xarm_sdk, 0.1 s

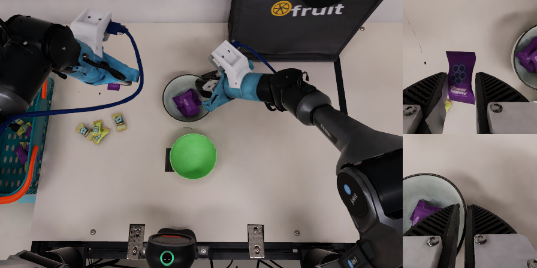R 429 -23 202, 39 65 -65, 76 -63 -18, 7. L 392 168 295, 28 -9 -96, -21 -98 2, 29. Camera 109 -25 847, 27 1 -96, 0 -100 -1
right.set_servo_cartesian([429.4, -23.2, 201.9, -164.8, -47.8, 39.1])
right.set_gripper_position(64)
left.set_servo_cartesian([391.5, 168.2, 294.6, 178.5, -17.1, -11.9])
left.set_gripper_position(264)

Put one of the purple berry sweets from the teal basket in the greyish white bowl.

right.set_servo_cartesian([429.3, -23.0, 202.0, -164.6, -47.8, 39.0])
right.set_gripper_position(0)
left.set_servo_cartesian([392.6, 83.2, 283.8, 178.1, -19.2, -22.2])
left.set_gripper_position(0)
